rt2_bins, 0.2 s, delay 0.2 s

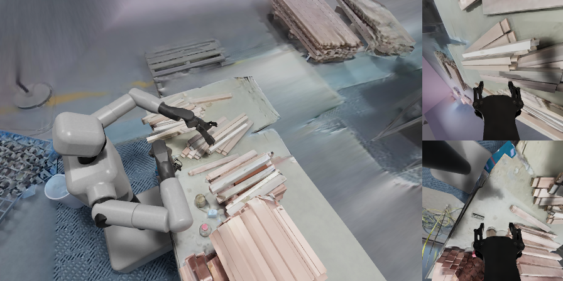R 308 -80 143, 10 0 -99, 87 48 9, 72. L 624 115 138, 55 15 -82, -84 9 -54, 72. Camera 247 -653 1238, 25 51 -82, 89 -45 -1

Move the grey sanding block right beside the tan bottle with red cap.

0 123 119 119 125 131 164 95 126 119 124 162 142 88 112
